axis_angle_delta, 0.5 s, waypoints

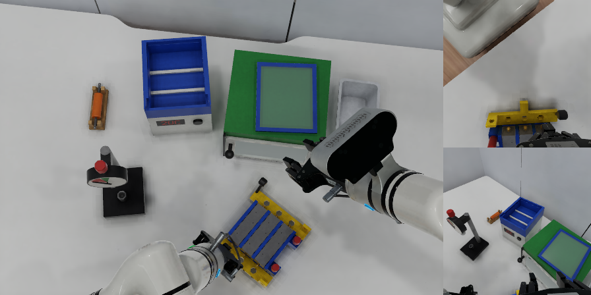R 366 -82 270, 42 49 -77, 76 -65 0, 33. L 251 14 53, 29 -19 -94, 57 82 1, 0. Camera 115 3 1025, 31 4 -95, 12 -99 0

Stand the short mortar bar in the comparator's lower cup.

right position: 0.0 0.0 0.0; rotation: 0.73 -0.02 0.68 0.3; gripper: 3.3
left position: -0.4 -0.1 -0.7; rotation: -0.40 0.22 0.89 1.1
